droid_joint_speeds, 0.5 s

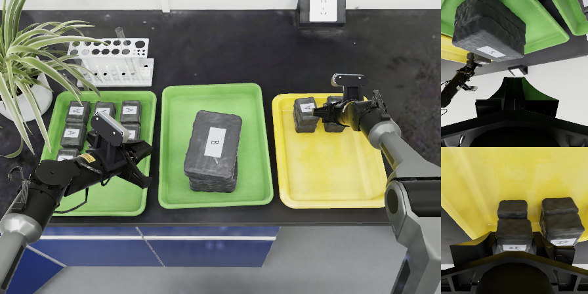R joints 3 122 -84 -7 24 10, 527 -289 74, 57 -3 -82, 4 100 -1, 53. L joints -2 76 -46 -62 35 81, 338 177 214, 62 -52 -58, 64 77 0, 0. Camera -25 6 896, 48 1 -88, 2 -100 -1

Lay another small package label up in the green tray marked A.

[0.11, -0.27, 0.19, -0.27, -0.16, -0.06, 0.86, 0.00, 0.00, 0.00, 0.00, 0.00, 0.00, 1.00]
